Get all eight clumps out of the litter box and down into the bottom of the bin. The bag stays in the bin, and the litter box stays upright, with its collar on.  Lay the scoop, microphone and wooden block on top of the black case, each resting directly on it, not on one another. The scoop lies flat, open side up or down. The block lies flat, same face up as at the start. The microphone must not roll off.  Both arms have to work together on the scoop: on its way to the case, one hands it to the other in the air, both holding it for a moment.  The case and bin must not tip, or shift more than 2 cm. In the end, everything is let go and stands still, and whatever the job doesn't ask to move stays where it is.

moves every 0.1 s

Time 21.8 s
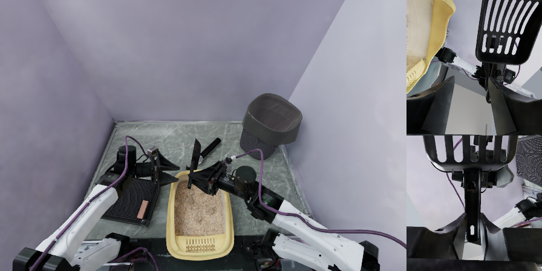C551 R493634315414518548502595468022 L482647326594525524513409540055

L514456505507499481500
L508462501509500487500
L504471499509500491500
L503480497508500494500
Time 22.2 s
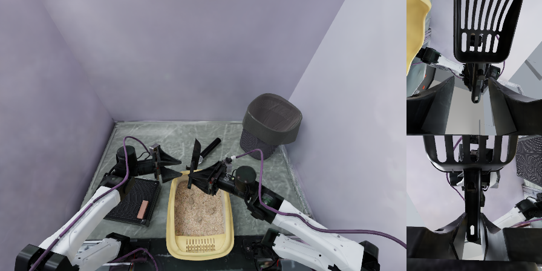C551 R493634315414518548502595468022 L484641328595513527502408539055

L502485496507501496500
L502487495507501497500
L502487495508501498500
L502487495508501498500
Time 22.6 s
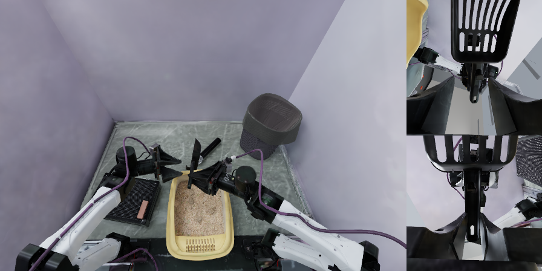C551 R493634315414518548502595468022 L484640328596512527500408540055

L502488495507501499500
L502488495507501499500
L502488495507501499500
L502488495507501499500
L502488495507501499500
L501488495507501499500
L501489496507501499500
